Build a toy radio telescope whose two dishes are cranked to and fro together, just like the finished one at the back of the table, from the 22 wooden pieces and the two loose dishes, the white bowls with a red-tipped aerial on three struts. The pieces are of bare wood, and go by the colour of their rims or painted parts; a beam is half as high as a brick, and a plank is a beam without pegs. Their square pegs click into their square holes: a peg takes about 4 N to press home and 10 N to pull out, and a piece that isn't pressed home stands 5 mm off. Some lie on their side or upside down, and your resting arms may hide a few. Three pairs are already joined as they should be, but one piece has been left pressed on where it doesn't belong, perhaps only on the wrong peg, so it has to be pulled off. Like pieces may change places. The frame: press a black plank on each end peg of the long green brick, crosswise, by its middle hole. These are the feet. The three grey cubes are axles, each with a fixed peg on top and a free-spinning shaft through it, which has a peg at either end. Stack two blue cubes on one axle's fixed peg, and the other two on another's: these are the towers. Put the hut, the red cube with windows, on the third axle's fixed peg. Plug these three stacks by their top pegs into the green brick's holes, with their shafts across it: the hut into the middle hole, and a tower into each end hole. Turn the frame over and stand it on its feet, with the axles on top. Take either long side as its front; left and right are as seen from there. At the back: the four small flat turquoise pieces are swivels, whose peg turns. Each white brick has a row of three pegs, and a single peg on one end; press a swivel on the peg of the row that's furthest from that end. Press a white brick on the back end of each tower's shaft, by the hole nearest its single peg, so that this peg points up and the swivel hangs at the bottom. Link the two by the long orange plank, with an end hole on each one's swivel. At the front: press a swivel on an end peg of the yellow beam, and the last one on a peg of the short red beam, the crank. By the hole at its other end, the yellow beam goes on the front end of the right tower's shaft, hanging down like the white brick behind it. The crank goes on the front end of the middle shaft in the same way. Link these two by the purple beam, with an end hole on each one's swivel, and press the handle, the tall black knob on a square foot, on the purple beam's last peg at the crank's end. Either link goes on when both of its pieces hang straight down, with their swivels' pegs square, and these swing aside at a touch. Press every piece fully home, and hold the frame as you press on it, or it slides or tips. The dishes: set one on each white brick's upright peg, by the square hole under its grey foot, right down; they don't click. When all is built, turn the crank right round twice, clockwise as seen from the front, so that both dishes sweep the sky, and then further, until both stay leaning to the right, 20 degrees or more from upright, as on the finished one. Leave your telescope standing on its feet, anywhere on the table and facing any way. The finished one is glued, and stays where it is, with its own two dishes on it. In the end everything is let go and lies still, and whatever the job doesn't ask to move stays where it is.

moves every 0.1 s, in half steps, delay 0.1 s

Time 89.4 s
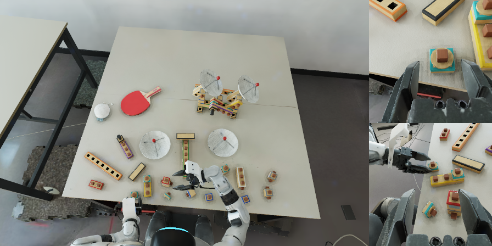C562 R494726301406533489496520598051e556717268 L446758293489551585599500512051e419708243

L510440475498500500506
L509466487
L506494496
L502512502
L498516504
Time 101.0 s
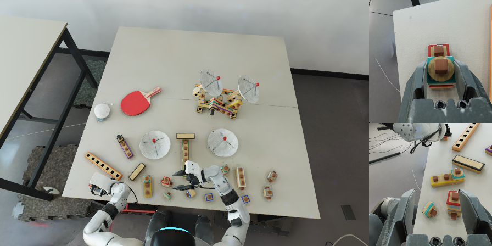C562 R494726301406533489496520598051e556717268 L402755307417549526530502595031e425715257

hold
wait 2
L500506498
L500512496498500500490
L500512496
L502516494
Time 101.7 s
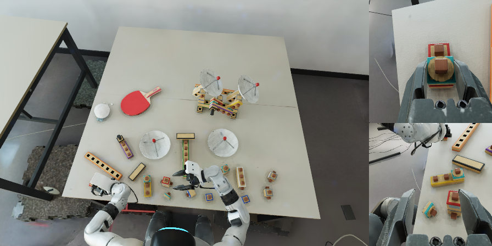C562 R494726301406533489496520598051e556717268 L402756307416548526530501595031e426716257

L501520492496500498490
L501518492
L503516492494502496490
L505516492494502496490
L505516492494502496490
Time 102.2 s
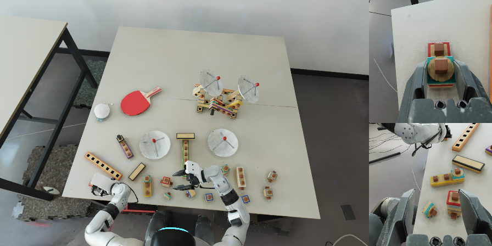C562 R494726301406533489496520598051e556717268 L401757307416548526530500595031e426716257

L503514492494500498490
L503516492494500498490
L503516492494500498490
L505516492494502496490
L505516492494502496490
L505516492494502496490
L503514492494500496490
L503516492494500496490
L503516492494500496490
L503514492494500498490
L505516492492502495490
L505518492491502493490
L505520490491500491490
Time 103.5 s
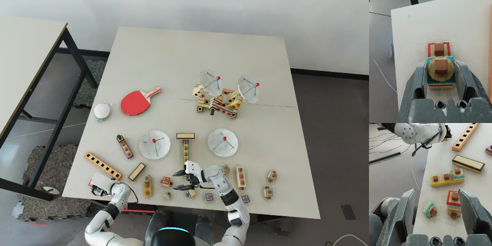C562 R494726301406533489496520598051e556717268 L401757307416548527530500595031e426716257

L505522488491500491490
L505518488491500493490
L505518488492500495490
L505516488492500497490
L505516490492500497490
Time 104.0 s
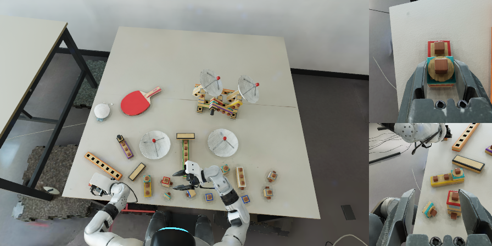C562 R494726301406533489496520598051e556717268 L401757307418550527531500595031e426716257

L505516490492500497490
L505516490492500497490
L505516490494500496490
L505516490494500496490
L505516490494500496490
L505516490494498496490
L505516490494498496490
L505516490494500496490
L505516490494500496490
L505516490494500496521
L505516490494500496521
L505514490494500496517
L498494502
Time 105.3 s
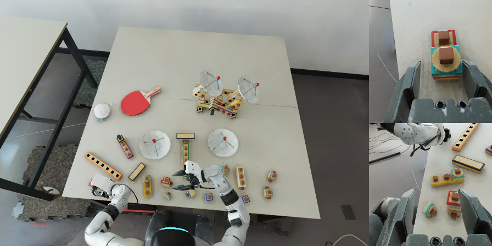C562 R494726301406533489496520598051e556717268 L402761305419553524531504595049e426717257

L496492504
L496492504
L496494504
L502470502502500502500
L508448501502500504500
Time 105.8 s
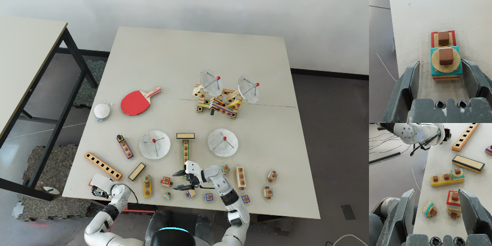C562 R494726301406533489496520598051e556717268 L402760305419553524531504595050e425716256

L538434495502516504500
L562432492502530502500
L573454489502542500500
L577484485498546498500
L577506481498546498507
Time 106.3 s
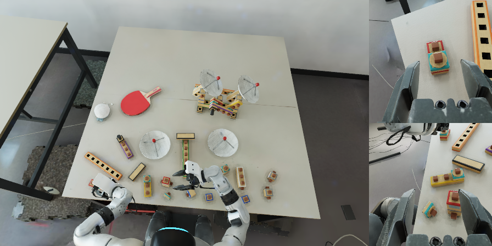C562 R494726301406533489496520598051e556717268 L411747304423551539546503588050e421707254

L571504481500546500507
L571502485500548498500
L571500487500548498500
L571502485500548498500
L571504483500548498500
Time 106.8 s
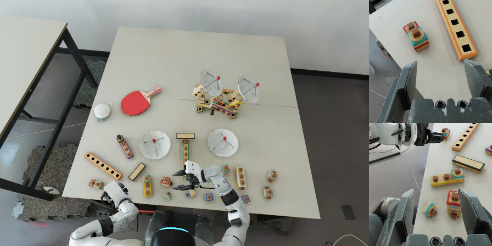C562 R494726301406533489496520598051e556717268 L425747301441552562573503568057e419705251

L571504481500550498500
L571504481500550498500
L573506481500550498500
L573506479498548498500
L573506477498548498500
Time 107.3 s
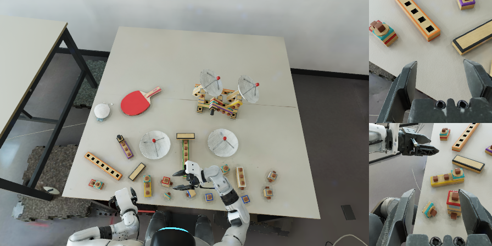C562 R494726301406533489496520598051e556717268 L439747298466551579592502538057e418704248

L573506477498548498500
L574506475498548498500
L574506475496548498500
L572506473496548498500
L572508471496548498500
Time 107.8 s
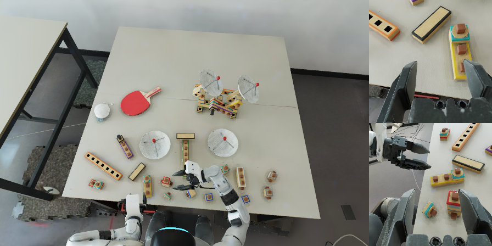C562 R494726301406533489496520598051e556717268 L454748295495551586600502505057e418703247

L572508471496550496500
L572506471496548496500
L572506471496548496500
L574506469496548496500
L550508475496532498500
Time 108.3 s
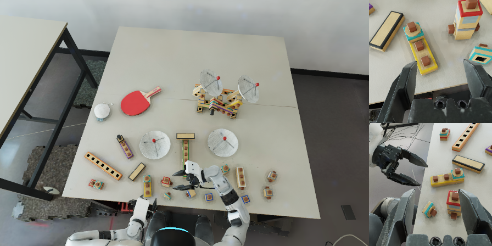C562 R494726301406533489496520598051e556717268 L468748291525552582595501470057e418702247

L547508477496528498500
L547508477496528496500
L549506479496530496500
L533508480494520498500
L525514486494514498500
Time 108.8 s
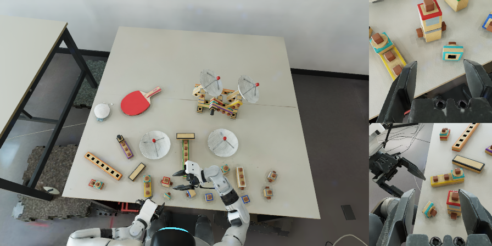C562 R494726301406533489496520598051e556717268 L477749289542552575587501450057e418704249

L521518489494510498500
L518520493494508498500
L516520493494506498500
L516520493494506498500e504520496
L516520493496506498500
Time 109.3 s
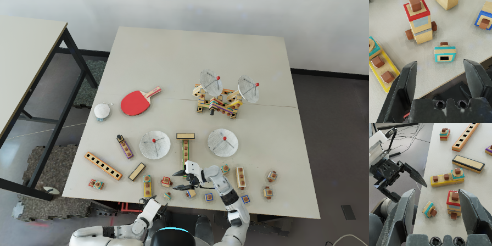C562 R494726301406533489496520598051e556717268 L480752289547552571583501445057e419706250

L514516495
L512508495
L510504493
L507500491
L507500491
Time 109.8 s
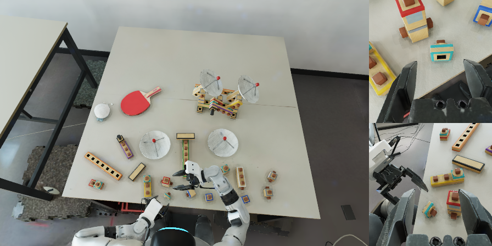C562 R494726301406533489496520598051e556717268 L482754289548553570583500444057e420709250

L507500491
L507500491
L506500494
L504500494
L504500496
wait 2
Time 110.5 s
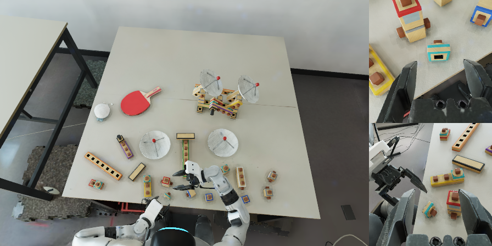C562 R494726301406533489496520598051e556717268 L482754288549553570582499443057e420710250

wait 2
L507512512
L511520521
L510524523500498500500
L503522522
L503518522
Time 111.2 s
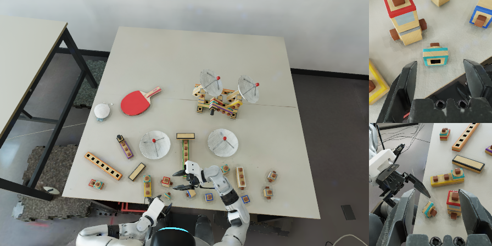C562 R494726301406533489496520598051e556717268 L485757290550553569582498443057e422713251

L503514522
L501512520500496500500
L501508514
L501508514
L503508516
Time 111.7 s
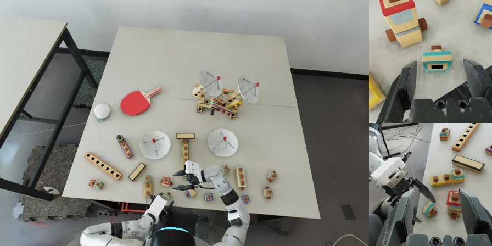C562 R494726301406533489496520598051e556717268 L486760293549553569582498443057e424716253

L503508518
L501506516
L499502512502498500460
L497500508502498500460
L499498508502498500460
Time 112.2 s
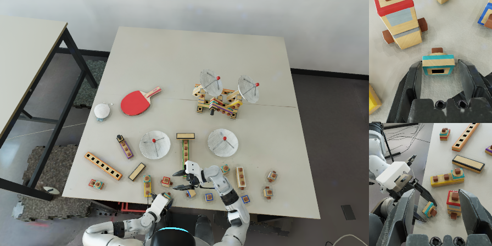C562 R494726301406533489496520598051e556717268 L487762294549553569582498443038e425717253

L498498506502498500469
L496498506502498500470
L496498506502498500470
L498498504
hold
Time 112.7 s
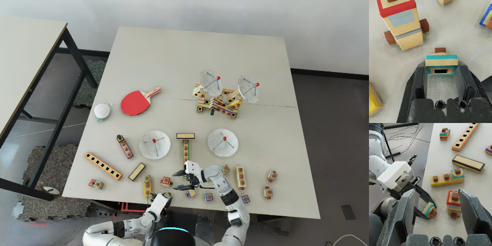C562 R494726301406533489496520598051e556717268 L487761295548552570583498444031e425717253

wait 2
R502498506492508507500 L500470504502500500490
R505496514483516515500 L500440506506502500490
R505494512485514515500 L504446502
R505494512485512513500 L505444508510504497490
R507494512485514513500 L505436518518506497490
